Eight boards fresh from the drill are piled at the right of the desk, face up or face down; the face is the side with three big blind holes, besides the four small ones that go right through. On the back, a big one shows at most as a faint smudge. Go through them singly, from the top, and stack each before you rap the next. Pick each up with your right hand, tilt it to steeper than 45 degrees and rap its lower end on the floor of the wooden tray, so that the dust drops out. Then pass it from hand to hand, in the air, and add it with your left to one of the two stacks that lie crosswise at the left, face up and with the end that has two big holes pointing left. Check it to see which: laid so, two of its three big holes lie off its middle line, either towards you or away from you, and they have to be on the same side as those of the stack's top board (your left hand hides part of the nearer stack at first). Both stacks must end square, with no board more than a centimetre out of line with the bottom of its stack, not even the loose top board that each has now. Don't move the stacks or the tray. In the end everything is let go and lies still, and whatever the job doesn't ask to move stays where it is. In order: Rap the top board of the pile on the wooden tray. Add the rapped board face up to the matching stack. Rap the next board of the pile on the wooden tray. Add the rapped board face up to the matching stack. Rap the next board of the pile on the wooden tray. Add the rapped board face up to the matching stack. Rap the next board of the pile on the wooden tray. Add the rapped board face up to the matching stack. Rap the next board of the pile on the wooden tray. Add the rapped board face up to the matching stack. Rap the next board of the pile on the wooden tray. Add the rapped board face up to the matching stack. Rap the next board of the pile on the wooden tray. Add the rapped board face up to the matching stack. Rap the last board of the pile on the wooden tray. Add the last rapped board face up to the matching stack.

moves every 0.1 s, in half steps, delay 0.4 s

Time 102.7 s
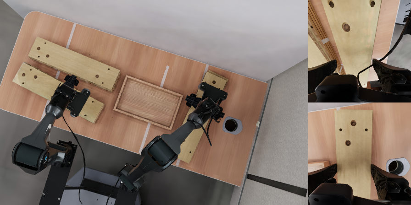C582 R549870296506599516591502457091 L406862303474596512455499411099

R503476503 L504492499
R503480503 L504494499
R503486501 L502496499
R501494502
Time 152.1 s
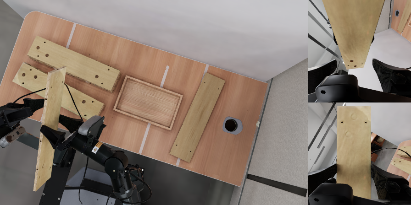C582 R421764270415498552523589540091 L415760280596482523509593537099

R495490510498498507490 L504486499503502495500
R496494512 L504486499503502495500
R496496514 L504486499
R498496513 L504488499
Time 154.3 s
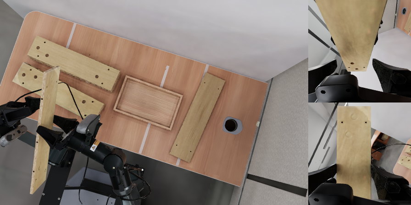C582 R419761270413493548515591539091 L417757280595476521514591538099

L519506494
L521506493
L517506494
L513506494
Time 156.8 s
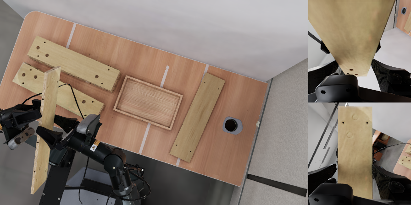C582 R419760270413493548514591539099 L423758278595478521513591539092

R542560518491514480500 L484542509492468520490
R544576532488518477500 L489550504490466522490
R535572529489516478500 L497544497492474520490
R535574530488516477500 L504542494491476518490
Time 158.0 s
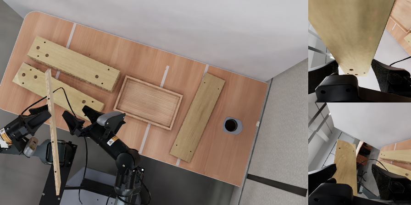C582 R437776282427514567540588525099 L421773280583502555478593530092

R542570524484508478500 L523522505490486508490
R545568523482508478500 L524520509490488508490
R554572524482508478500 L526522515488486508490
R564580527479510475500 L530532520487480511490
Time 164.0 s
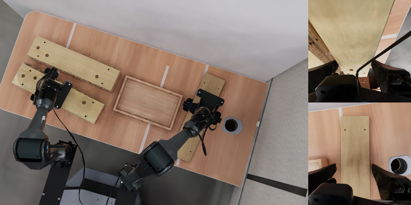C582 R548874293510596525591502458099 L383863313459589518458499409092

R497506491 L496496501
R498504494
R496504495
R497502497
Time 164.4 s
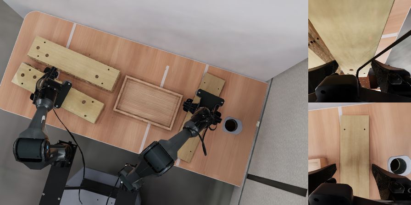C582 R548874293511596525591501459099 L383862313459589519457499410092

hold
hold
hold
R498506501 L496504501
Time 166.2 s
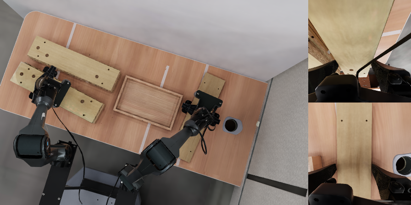C582 R547879291509597521591501459099 L381864314457589518457498410092

R501500502502500499460
R501492502502500499460 L501494497
R501484502 L501486497
R500462500 L500462500
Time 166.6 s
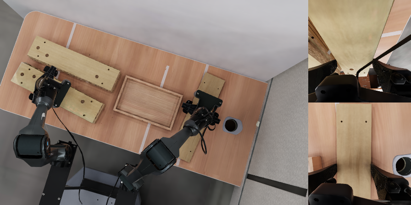C582 R547879291509597521591500459091 L381865314458589519457499410098

R500438500 L501440502
R501442502 L498448501
R506454504 L499468498
R506470504 L501486497
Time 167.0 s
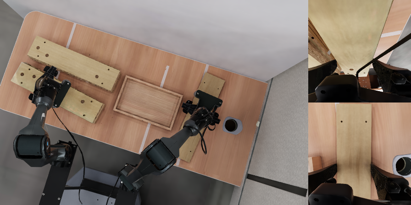C582 R547879291509597521591500459091 L381864314458589519456499410099

R504478501 L499490498
R505478503 L500490500
R505480503 L501490502
R504486501 L500492500
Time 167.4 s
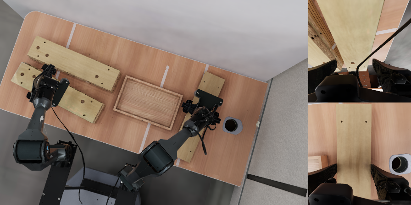C582 R546874291508597522592501460091 L381858315459589519456499410099

R502494499 L500494500
hold
hold
hold
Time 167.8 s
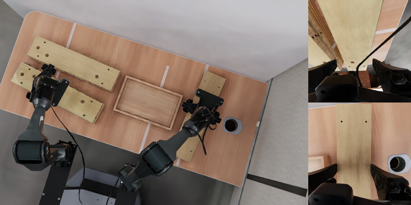C582 R547872292509597522591501459091 L381857315458589519456499410099

hold
R492478494503498495490 L512498492501498497500
R484456490507498489490 L525494481501498496500
R468438494514496485490 L539496470501494491500
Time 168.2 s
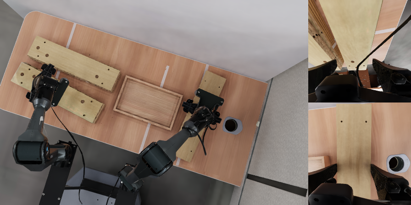C582 R547871292509597522591501459091 L381857315459589519457499410099

R456432502518496484490 L551502462498494488500
R461446509518496485490 L544508462498494488500
R460446520520498485490 L546510460496494489500
R456446527525498486490 L549510458498494486500
R452442533527498485490 L551510458498494486500
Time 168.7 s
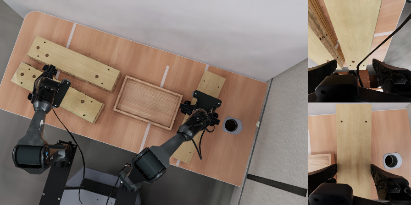C582 R544863290514595526592497460091 L385855313461590520458502409099

R449440536531498486490 L554512455497494484500
R448440540533498485490 L556514452497494484500
R447438543534498487490 L558514451497494484500
R447438545536496488490 L559514449497492484500
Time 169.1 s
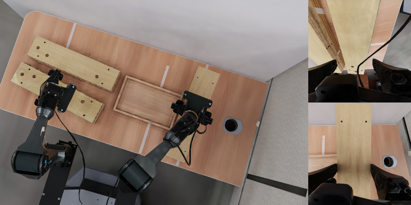C582 R537854292522591536592493462091 L392855307466592519460505408099

R447438545536496488490 L561514448497492484500
R449440542536494488490 L558514447497492484500
R447440545537494490490 L560514444496492482500
R447440545539492489490 L561514442496492480500
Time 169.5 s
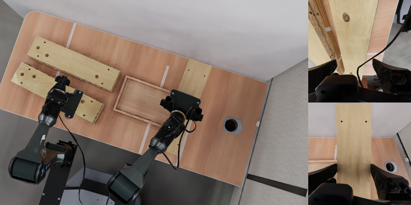C582 R528844298527582550593492463091 L401855301474595519463508407099

R452444541537494490490 L556514446496494482500
R451444544539492489490 L557514443494494481500
R449440544541490491490 L560512438494492481500
R458448539535490492490 L549512446494492483500
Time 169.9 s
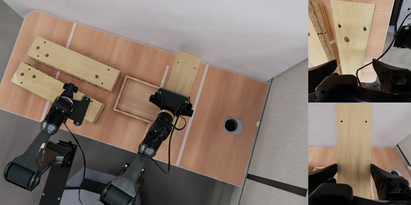C582 R518835304529570565594493466091 L411856294483597518467512406099

R458448539537490492490 L550512441494492483500
R454448540542488493490 L553510436494492481500
R461454534537490496490 L545510445492494484500
R461454534540490495490 L543508439491492484500
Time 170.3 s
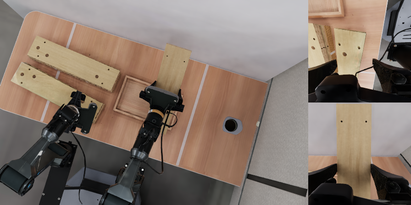C582 R510827310528556578595495469091 L421856286493598517471514405099

R458452533543490496490 L545506432490492482500
R465460528537490496490 L536506442491494486500
R470470525534490495490 L532504439489492485500
R470484525534490495490 L534500432488494483500
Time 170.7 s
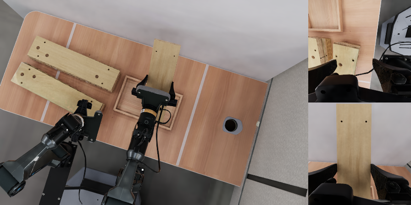C582 R503822315525542587597497474091 L430857277503599515475515405099

R475492521526492496490 L527502441489494487500
R485520513518494496490 L525498437487492485500
R494544508511498496490 L527494430484492484500
R498540507508498497490 L519496443487494487500
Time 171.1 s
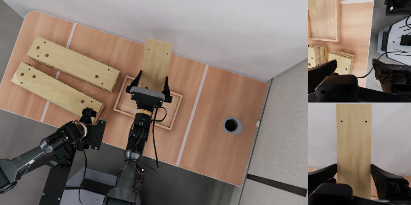C582 R497817319521526594598500479091 L437856268512599512478514403099

R500548506506500498490 L518490439485494486500
R500552506508500499490 L518484433482494485500
R499510504508500499490 L519476422479494482500
R499464503506500500490 L518468420477494480500
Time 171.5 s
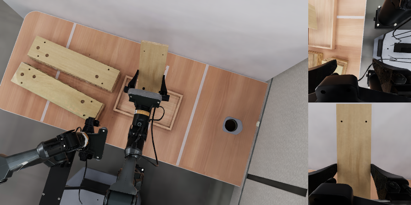C582 R495822320518519596598500481091 L442854258521598506481510402099

R498438501 L515460424476494478500
R499412503 L512454427475494477500
R482408489507496502490 L505448433473494477500
R462416475506492504490 L503446440471494476500
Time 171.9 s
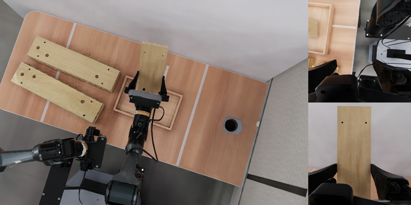C582 R495828320518518597598500481091 L445851247530595498483503401099

R446434459504488507490 L499448452472494478500
R440446452503486509490 L495452460475494481500
R445454455504486511490 L495458466477496482500
R446460452504486513490 L493458473480496484500
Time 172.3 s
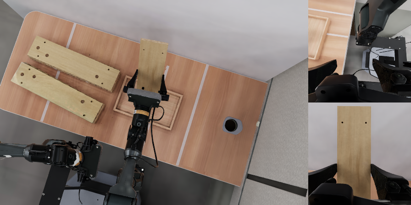C582 R494816319517519597598501482091 L446843236542590487485493401099

R445462449504484513490 L491460478480496484500
R441462444504482511490 L489456480477494482500
R458474461504488507490 L493470485484496489500
R461478458503488508490 L492470488484496489500
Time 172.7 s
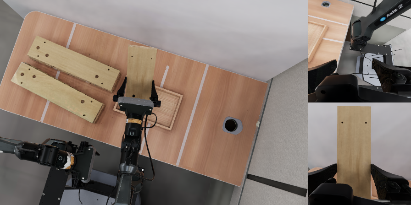C582 R484809311509520598599505490091 L445835230552582477486482403099

R458478449503486509490 L490466489483496487500
R451476436504482511490 L485460488480496484500
R463480453503486509490 L491468490483498487500
R467484450504486511490 L489468493483498487500
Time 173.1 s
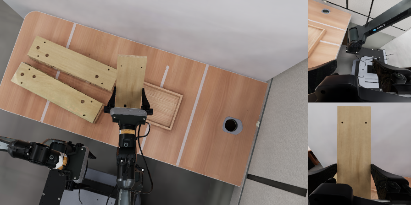C582 R475804302499520598599512498091 L443829227559575470485473405099

R466482442504484513490 L489464497482496485500
R462480428504482513490 L489454499481494481500
R470484449503486509490 L495462497484496484500
R478486446504486511490 L492462496484500484500
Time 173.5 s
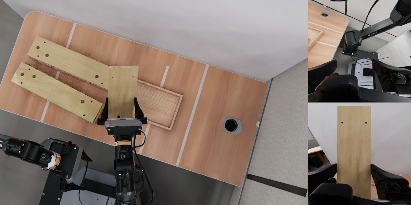C582 R470801293491519598599516506091 L440825225564568464484466407099

R479482437505486515490 L486460496482500483500
R480480427506484517490 L485454499481500481500
R478478421506480519490 L484452503481500481500
R476478420506478519490 L483452506479502482500
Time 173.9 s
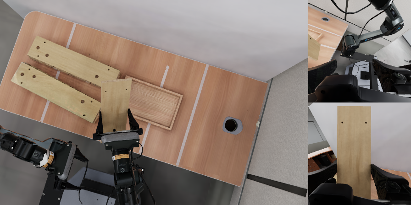C582 R464799282482517597597522515091 L437820225569561460483460410099

R478476427506478517490 L485456507482502483500
R476472428508472518490 L487454511482502483500
R469470426507466521490 L488452515480502484500
R477472444506472519490 L492460513485502488500
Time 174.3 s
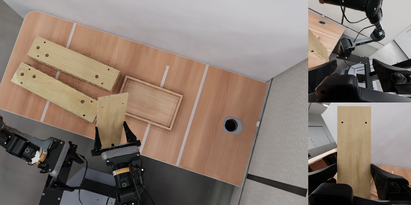C582 R461797269471514595593529524091 L433814225573551454478453414099

R476468453504470520490 L502462512485502488500
R470462453504466524490 L510462511485504488500
R464454455503460528490 L518460511485506486500
R463448459503460528490 L524458509484506484500
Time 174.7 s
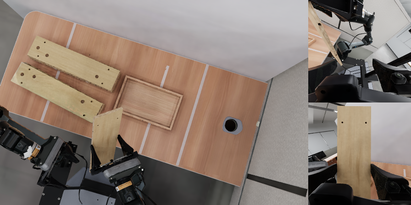C582 R458794257456508590585537538091 L429808227575541448473447420099

R472456473501470523490 L523464505487504487500
R474456479503476522490 L520470502490502489500
R475458483503478522490 L519474500491502490500
R474458485503478522490 L518476498492502490500
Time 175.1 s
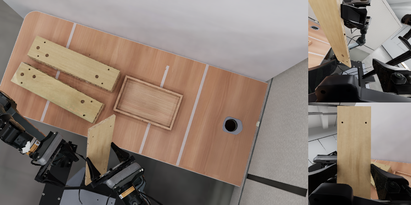C582 R453791249440503580572545553091 L430804228575534443468444424099

R477460487502480520490 L516480499492502490500
R479466492501482516490 L514484498493502492500
R479468494501486515490 L513488496493502492500
R482470496501486515490 L511490496496502493500
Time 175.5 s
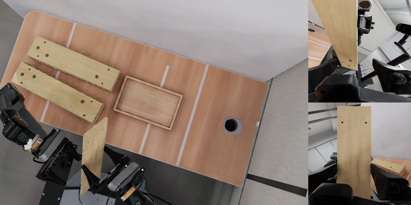C582 R450787245429497570559552562091 L432801229575529440464442427099

R482470496501488515490 L511494496496502493500
R481470494501486515490 L511494494496502493500
R485474499500490513490 L509494495496502495500
R488480502501494508490 L508496493
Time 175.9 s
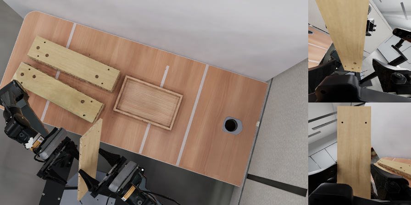C582 R447784242423493563550556567091 L434799230575525439462440429099

R489484506500498506490 L506496494
R491484505 L506496494
R492484507 L506496494
R491484505 L504498494
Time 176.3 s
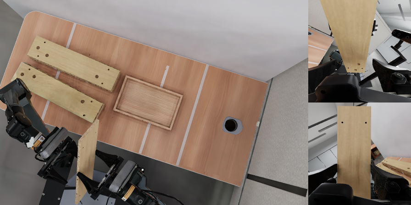C582 R446782241420490558543558569091 L434798230575523438460440430099

R495486504 L503500495
R499490503
R501494502
hold
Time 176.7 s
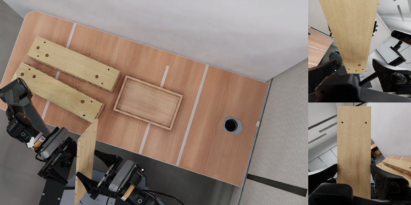C582 R445782241419490558542559569091 L435798230575522437460440431099

hold
hold
hold
L506500498502500499500
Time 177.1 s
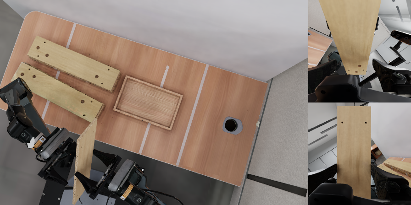C582 R444780241419488558541559570091 L435798229575521437459440431099

L511500496504502499500
L515500493
L516500492
L516498492
L515498493
L515498493
L515498493
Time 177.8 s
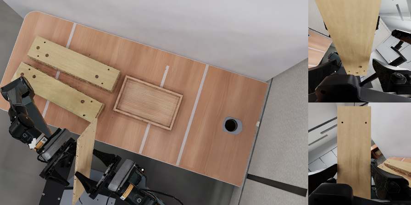C582 R444780241419488558541559569091 L436798229575522437458442431099

L513498494
L509498497
L506500498
hold
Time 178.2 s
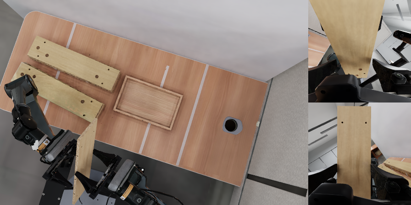C582 R444780241419488558541559570091 L439798228574522437458441431099

hold
hold
hold
L500500500500502500460
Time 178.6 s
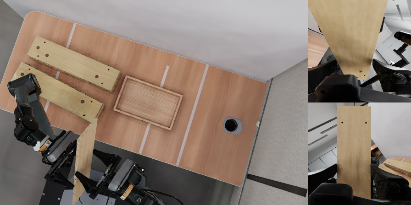C582 R444780241419488558541559570091 L440797227575521437458441431099

L500500500500502500460
L500500500500500500460
L500500500500500500460
R498500501500500500514 L500500500500500500460
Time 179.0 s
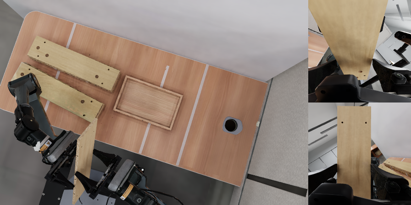C582 R444780241419488558541559569091 L440797227575521437458441431095

R500500500500500500509
R503500497500500500508
R505506496 L498496501
R514506491 L498496501
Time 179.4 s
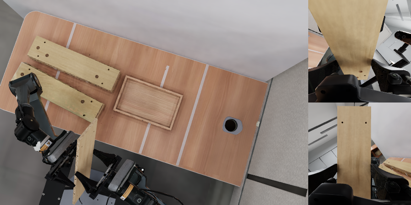C582 R445780241419488558541559570091 L440797227574521437458442431091

R525504486 L498496501
R529510486498500494500 L502504512506492500490
R528516489498502488500 L503514522511482503490
R521528493496506480500 L503526535521472506490
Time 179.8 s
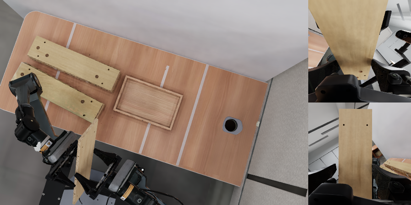C582 R445779241420486558540559570099 L440798227574522437458441431091

R517536494494508477500 L502532539525468506490
R516542497494508475500 L499536540530466507490
R514546498493510473500 L495534542530466509490
R515552499492512471500 L494534538530466509490
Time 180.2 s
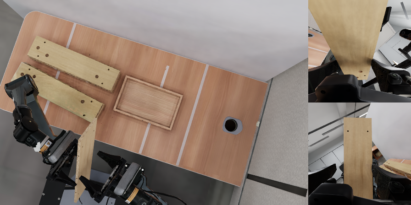C582 R449778239420486558541558570099 L441800229578526442464444426091

R515554499494514468500 L493534536531468511490
R513560500493514466500 L495532535531468511490
R513562502491514467500 L499532534533470512490
R514564504491514467500 L502530537534470514490
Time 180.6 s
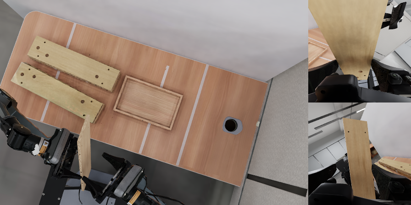C582 R451781238422496562550555567099 L441807236586538465484456412091

R515566506489516468500 L504528539535472516490
R518568509489518468500 L508526544533476518490
R519572513489520466500 L510524549533480523490
R521578518489520466500 L514520554532484527490
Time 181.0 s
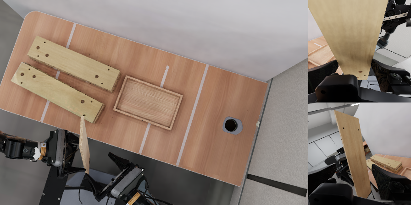C582 R454788239428509569563548561099 L441813243587548491506473404091

R522584522486522465500 L515518558531488530490
R527584525487524466500 L518512561530494534490
R532582527487526466500 L522506560528500535490
R534580527487526468500 L523504562525500536490
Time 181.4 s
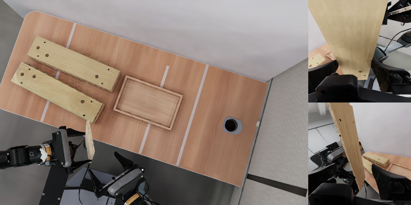C582 R456797242439522576577538551099 L442819253578560517524497403091

R534576527488528470500 L521506569525500538490
R534572527489528472500 L513508578523498539490
R533568525491526473500 L508512582520498540490
R530562526493524479500 L499516585515502539490
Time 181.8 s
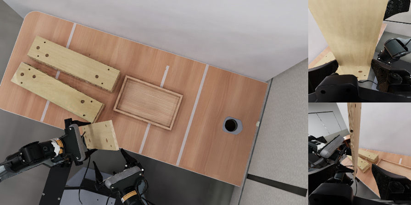C582 R460807247454533582588527538099 L445824263562573527523517404091

R528554527496522482500 L493516587511502539490
R521540520498518486500 L493508568509502527490
R519538519498516488500 L490506564506502523490
R519538519497514491500 L483510569504502526490
